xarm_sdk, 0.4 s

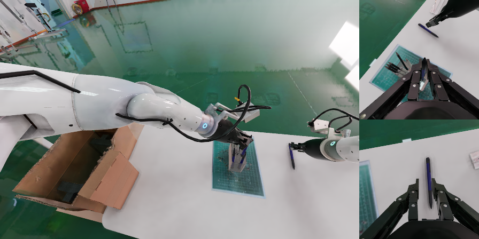R 632 -344 82, 51 -7 -86, -13 -99 0, 24. L 534 -102 243, 35 -63 -70, -84 -55 7, 9. Camera 215 21 707, 61 26 -75, 25 -96 -12
right.set_servo_cartesian([632.4, -344.2, 81.6, 180.0, -30.7, -7.6])
right.set_gripper_position(219)
left.set_servo_cartesian([534.1, -102.3, 243.2, 174.6, -45.7, -52.9])
left.set_gripper_position(79)

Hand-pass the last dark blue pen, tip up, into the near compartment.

right.set_servo_cartesian([637.1, -356.2, 72.5, 177.9, -32.2, -5.6])
right.set_gripper_position(226)
left.set_servo_cartesian([538.5, -107.3, 244.3, 173.6, -44.1, -50.1])
left.set_gripper_position(0)
